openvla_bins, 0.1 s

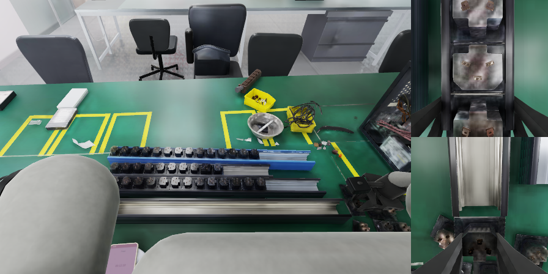R 468 205 622, -26 67 70, 1 -72 69, 32. L -420 227 645, 43 63 64, 0 71 -70, 62. Base. Camera 670, 0 -70 -72

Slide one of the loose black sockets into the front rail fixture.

130 128 128 128 127 128 0 128 128 128 128 128 128 60 128 128 128
